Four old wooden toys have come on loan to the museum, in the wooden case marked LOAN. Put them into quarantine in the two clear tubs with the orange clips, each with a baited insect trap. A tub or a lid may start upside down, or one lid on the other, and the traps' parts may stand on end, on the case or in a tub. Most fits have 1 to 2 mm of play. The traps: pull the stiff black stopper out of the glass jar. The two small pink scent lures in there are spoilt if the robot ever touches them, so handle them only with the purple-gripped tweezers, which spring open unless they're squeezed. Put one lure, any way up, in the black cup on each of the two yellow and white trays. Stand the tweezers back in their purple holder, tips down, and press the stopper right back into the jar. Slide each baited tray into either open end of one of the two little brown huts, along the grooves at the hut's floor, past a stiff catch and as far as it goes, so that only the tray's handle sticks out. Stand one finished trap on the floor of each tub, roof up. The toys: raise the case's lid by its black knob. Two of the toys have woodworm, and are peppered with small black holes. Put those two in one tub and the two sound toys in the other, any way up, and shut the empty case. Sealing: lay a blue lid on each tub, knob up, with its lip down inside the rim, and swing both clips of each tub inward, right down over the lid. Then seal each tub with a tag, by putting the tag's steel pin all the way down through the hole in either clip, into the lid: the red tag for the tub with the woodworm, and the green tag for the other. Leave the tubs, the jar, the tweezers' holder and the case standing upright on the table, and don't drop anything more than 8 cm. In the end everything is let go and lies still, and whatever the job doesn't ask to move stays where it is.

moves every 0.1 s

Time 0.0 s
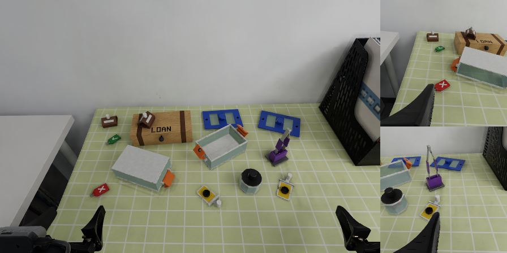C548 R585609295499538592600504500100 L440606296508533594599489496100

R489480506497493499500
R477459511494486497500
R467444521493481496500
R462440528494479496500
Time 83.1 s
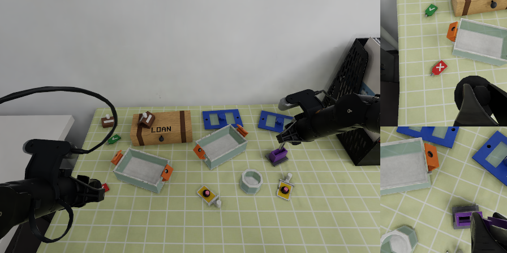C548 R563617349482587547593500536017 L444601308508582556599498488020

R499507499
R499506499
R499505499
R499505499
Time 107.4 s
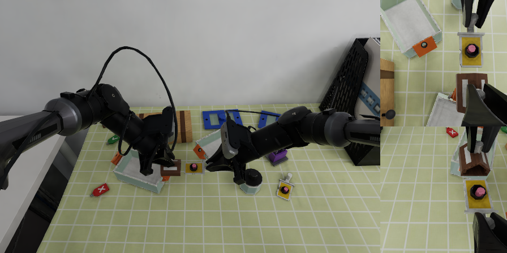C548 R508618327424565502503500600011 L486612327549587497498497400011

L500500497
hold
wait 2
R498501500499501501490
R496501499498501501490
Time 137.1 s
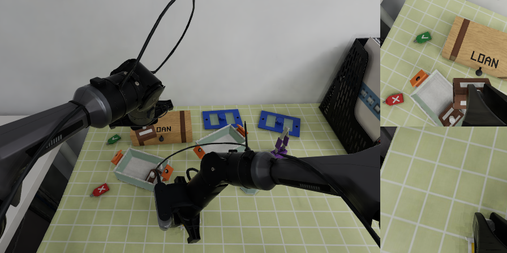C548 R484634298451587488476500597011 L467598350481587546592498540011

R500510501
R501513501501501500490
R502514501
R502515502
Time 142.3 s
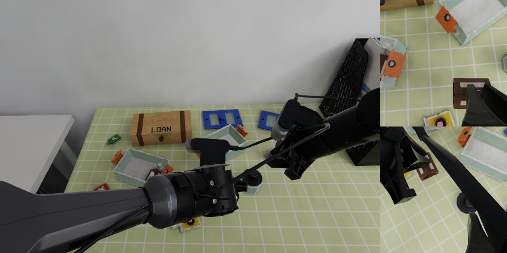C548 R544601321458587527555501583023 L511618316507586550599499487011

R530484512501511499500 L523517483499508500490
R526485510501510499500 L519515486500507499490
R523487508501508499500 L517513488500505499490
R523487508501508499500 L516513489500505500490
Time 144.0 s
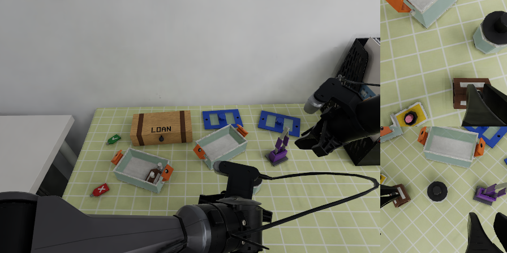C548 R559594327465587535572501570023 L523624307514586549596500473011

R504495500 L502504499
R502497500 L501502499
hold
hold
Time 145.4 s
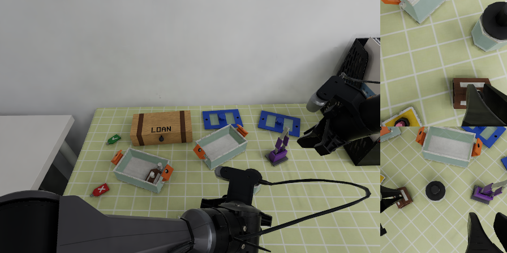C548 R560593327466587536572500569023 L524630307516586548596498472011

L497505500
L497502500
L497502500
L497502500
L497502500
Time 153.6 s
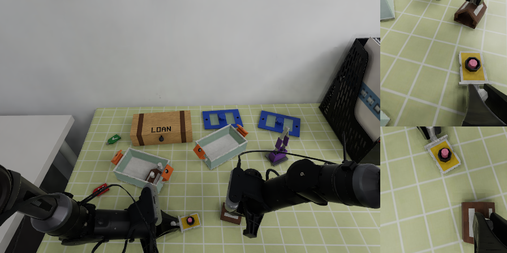C548 R521634305452587514528500596011 L488638298575564517524498403011

R500488500500500500489 L501499501501501500489
R500476500500500500489 L501499501501501500489
R500465499500497500490
R499459498500494500490
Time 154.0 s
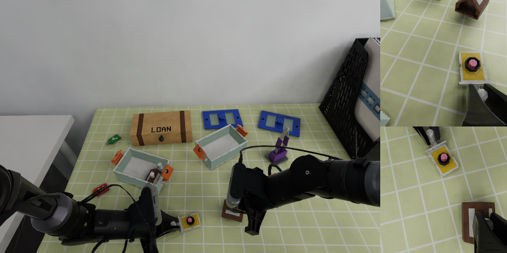C548 R521628305453587514527499596011 L488638298575564517524498403011

R501470495500488500490 L500488501
R504482493500483500490 L500477501
R505493492501480500490 L501468499
R504497492501478500490 L502466497
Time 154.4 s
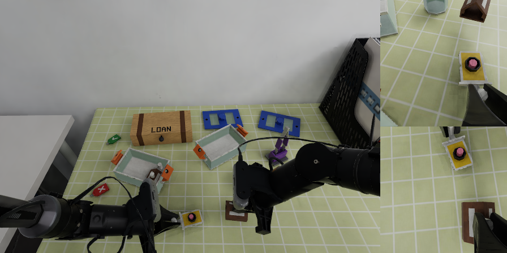C548 R523624302452588505509499600011 L489630298576563517522499402011

R502498493501480501490 L511479492498498502490
R502499494500482501490 L519493488498498502490
R501500496500485501490 L520502488
R500498498500491501490 L512503495500497501490
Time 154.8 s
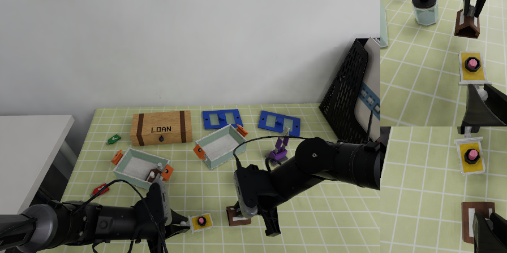C548 R523625300452588497490499599011 L495626294576563515521498402011

R500498499499493501490 L510503498500497501490
R500497499499494501490 L510503500500497501490
R500497499499494501490 L510504500500497502490
R500497499499494501490 L509504502500497502490
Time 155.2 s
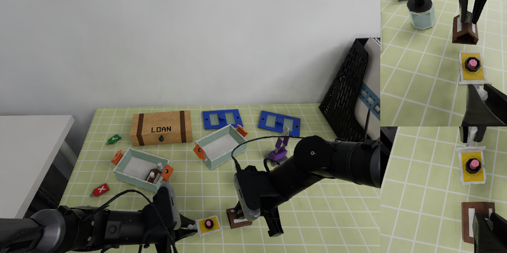C548 R524625299453588493483499599012 L499626292576563516522498402011

R500497499499495501490 L508504503
R500497500500495501490 L507503504
R500498500500496501490 L507503504
R500498500499496501490 L507503504
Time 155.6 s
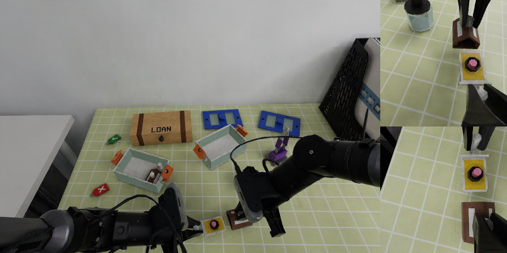C548 R524625299453588491478498598012 L502627292575564516522498403011

R500497500499497501490 L505503503
R499496500 L502502503
R499496501 L500502504
R499496502 L499502504
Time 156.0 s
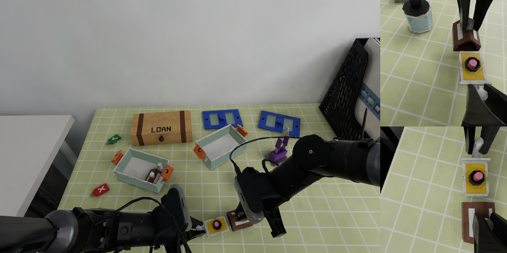C548 R524626298453588490477499597012 L503627292575564516523498403011

R499496502 L499502504
R499497501 L499502503
L499501503
hold
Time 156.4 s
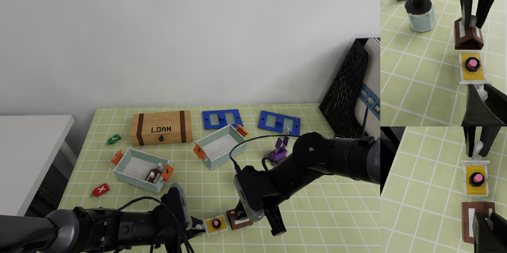C548 R524625299452587489476499597012 L503628293574564517524499403011

hold
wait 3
L501500500500500499490
L503500500
L504500500501501498490
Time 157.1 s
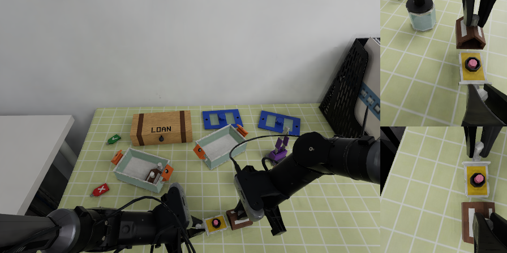C548 R524625299452587489476499597012 L503628293574565518524499403011

L506500500501501497490
L507498500501501497490
L508497500
L508498500
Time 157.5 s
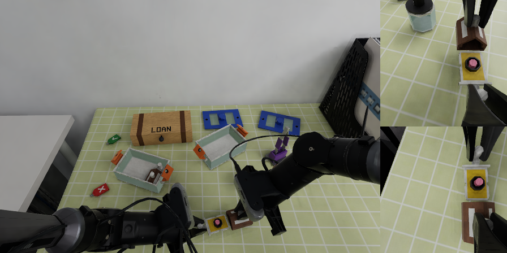C548 R524625299452587489476499597012 L504629293575564518524499403011

L507499500
L507499499
L507498500
L509496500
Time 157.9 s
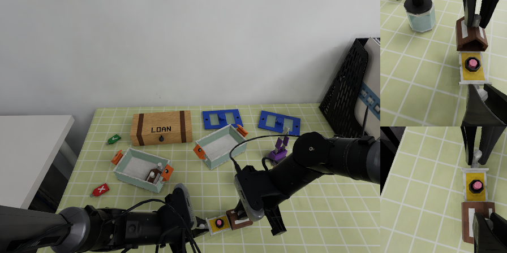C548 R524625299452587489476499597012 L506630293574564518524499403011

L511495501
L510495501
L510495502
L510494502501501497490
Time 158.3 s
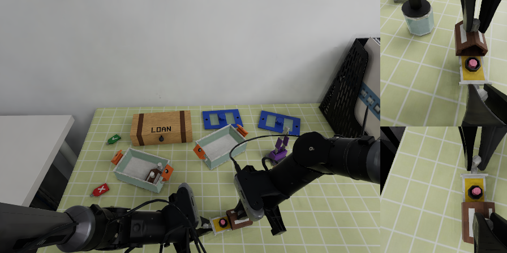C548 R524625299452587489476499597012 L508629294575564517523499403011

L510494502501501496490
L510494502501500496490
L511494502501500496490
L513494502501501495490
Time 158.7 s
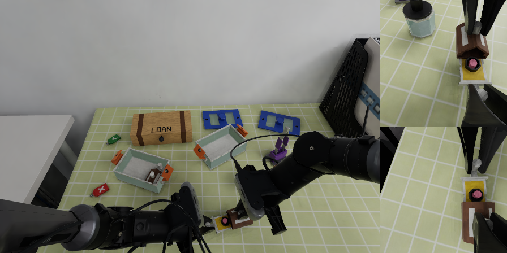C548 R524625299452587489477499597012 L509630294575564518524499403011

L514493502501501495490
L515492502501501495490
R498498499 L500500500500500500490
R497498498 L500500500
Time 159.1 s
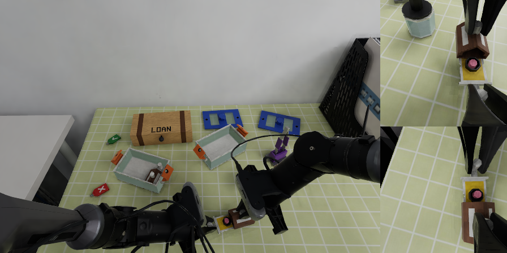C548 R525625299453588489476499597012 L510630295575564518525498403011

R497498498
R497498498
R498498499 L502498500
R498499499 L495496498
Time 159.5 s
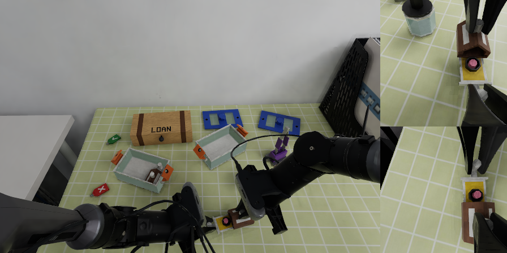C548 R525625299453588489477499597012 L509631295574565518525499403011

R498499499 L488495496
R499499499 L483494494
L481493493500501498490
R504501502 L481493491
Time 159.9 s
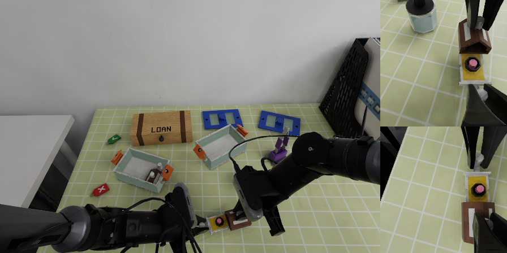C548 R523624298451587489477500597012 L505629294574564518524500403011

R504501502 L483495491500501498490
R504502502 L486495492
R504501501 L494496494
R503501501 L501497496
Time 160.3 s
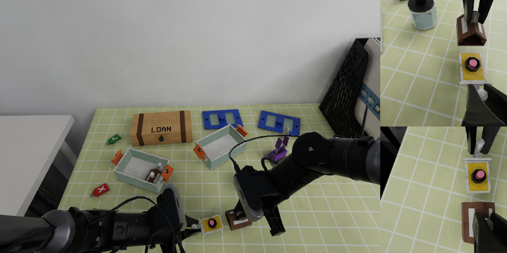C548 R523624298452587489477499597012 L501628293575564518523500403011

R502501501 L504498498
L507498499
L509498500
L508499501
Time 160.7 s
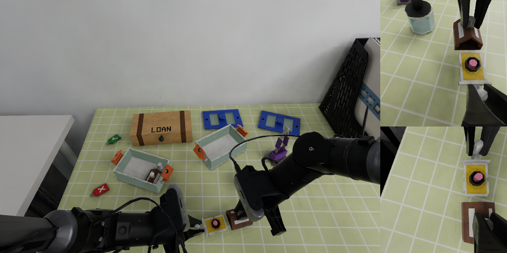C548 R524625299452587489476499597012 L503627293576563518522500402011

L504501501
L501502501
L499502500
L499502500
L499502500
L499502500
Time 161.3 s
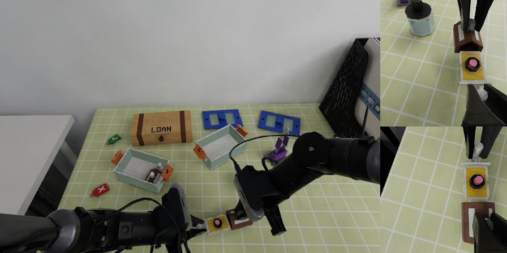C548 R524625299452587489476499597012 L504627293576563518523500403011

hold
hold
hold
hold
L500502500
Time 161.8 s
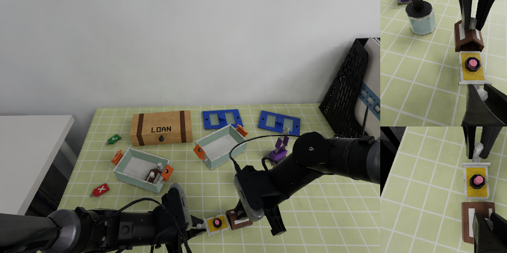C548 R524625299452587489476499597012 L504627293576563518523500403011

L500503500499500501490
L501502501
L502501501
L502500500
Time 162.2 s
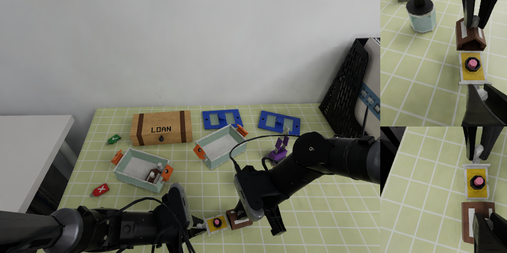C548 R524625299452587489476499597012 L504628293575564518524499403011

hold
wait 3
L502499501
L503499501501501499490
L504499501
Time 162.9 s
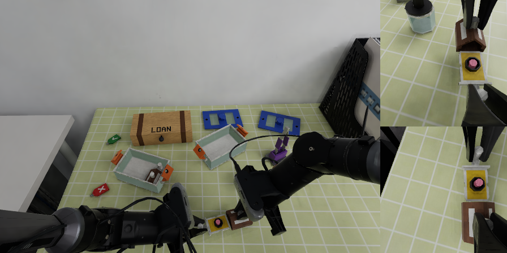C548 R524625299452587489476499597012 L504628293575564517524499403011

L505499501
L505499501
L505500501501501499490
L505500501
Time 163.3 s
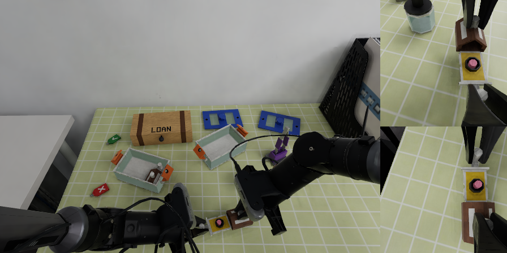C548 R524625299452587489476499597012 L505629293575564517524499403011

L506499501
L507497502
L508496502
L509495502
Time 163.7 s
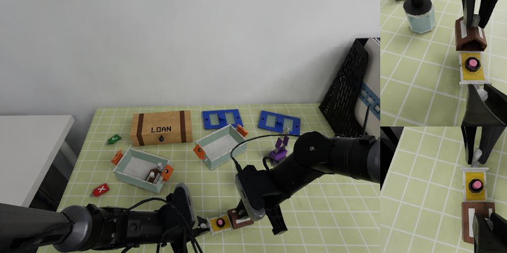C548 R525625299453588489476499597012 L506630294574565517523499403011

R498499499 L510494502
R498499500 L512494502501501497490
R498499500 L514493503501501496490
L512494503501500496490
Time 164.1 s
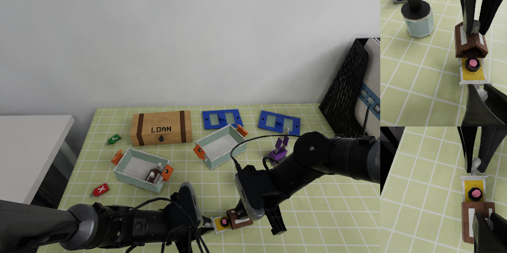C548 R524625299452587489477499597012 L509629294575564517523499403011

L511494503501500496490
L512493503502501495490
L512493503502501495490
L500500500500500500490
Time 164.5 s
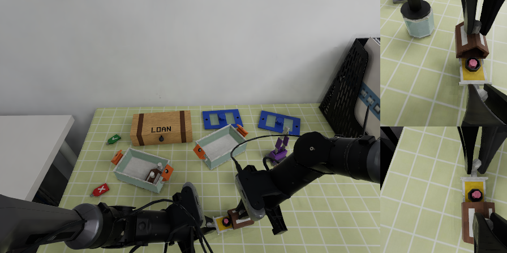C548 R525625299453588489477499597012 L510630294575564517523499403011

R498499499 L500500500
R498499499
R498499499
L501498500
L495497498
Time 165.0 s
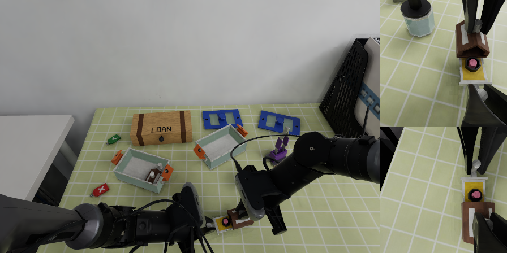C548 R524625299453588489477499597012 L509631294574565517523499403011

L488496497
L482494495501501498490
R502500501 L480494493
R504501502 L481494492
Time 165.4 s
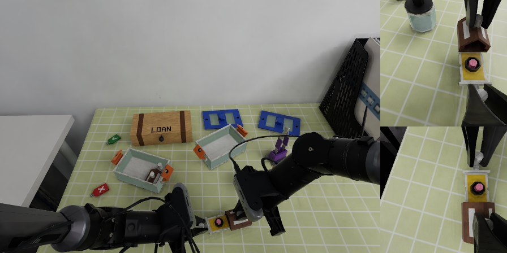C548 R523625298452587489477500597012 L504630294574564518523500403011

R504501502 L483494492
R503501501 L486495492
R503501501 L494496494
R503500501 L502497496
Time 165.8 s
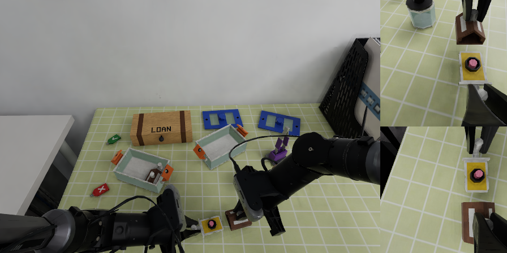C548 R523625298452587489477500597012 L501629293575564517523500403011

R502500501 L505497498
L507497500
L508497502
L508498502
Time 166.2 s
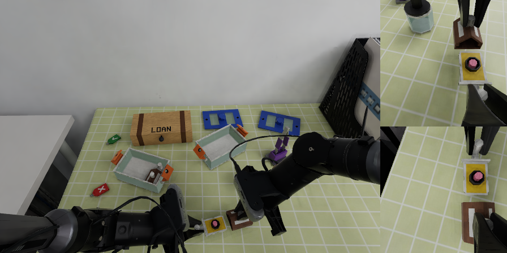C548 R524625299452587489476499597012 L503627292576563517522500402011

L504500501
L501501501
L499502501
L499502501
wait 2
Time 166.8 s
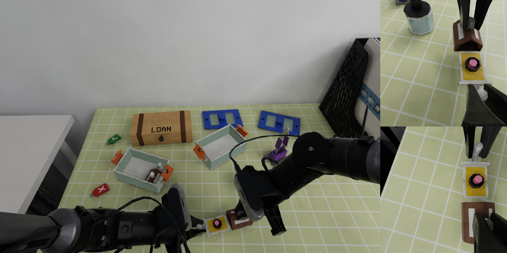C548 R524625299452587489476499597012 L504628293576563517522500402011

hold
hold
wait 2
L501501500
L501502500500499500490
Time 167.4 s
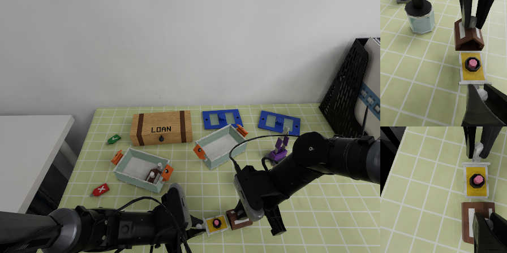C548 R524625299452587489476499597012 L504628293576563517523499403011

L502501501
L503500501
L502500500
hold
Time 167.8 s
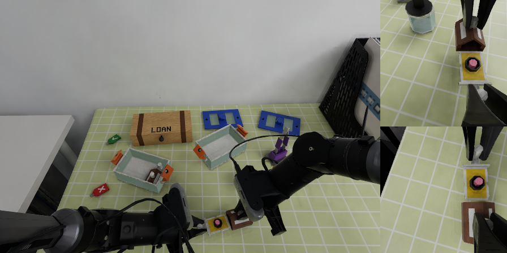C548 R524625299452587489476499597012 L504628293575563518524499403011

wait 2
L502499500
L504499500
L504499501500501500490
L504499501
